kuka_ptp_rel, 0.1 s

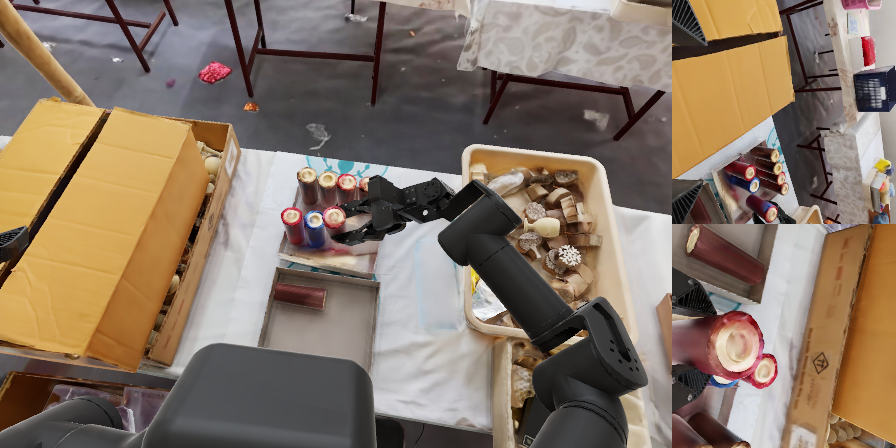R joints -55 -36 63 -86 -23 12 62, 476 23 147, -11 77 -62, 97 23 11, 42. L joints 64 49 120 -135 84 76 -42, 266 435 446, 75 -32 -58, -39 -92 1, 108. Camera 99 -52 923, 44 9 -89, 20 -98 0

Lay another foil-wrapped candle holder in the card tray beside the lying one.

R: PTP_REL {A1 -0.24, A2 -1.59, A3 0.72, A4 -4.74, A5 1.77, A6 0.61, A7 -0.98}
R: GRIP(25.9)
